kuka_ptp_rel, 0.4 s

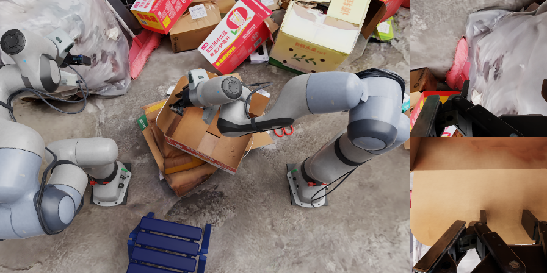R joints 43 -4 26 -132 -17 170 19, 223 142 337, 30 59 -75, -91 42 -3, 50. L joints 4 -62 7 -158 2 126 9, 352 530 407, 49 0 -87, 1 100 1, 87. Camera -302 19 1228, 38 0 -92, 1 -100 0

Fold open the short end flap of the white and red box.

R: PTP_REL {A1 0.98, A2 0.36, A3 -1.00, A4 0.42, A5 0.25, A6 -0.15, A7 -0.61}
R: GRIP(50.4)
L: GRIP(88.0)
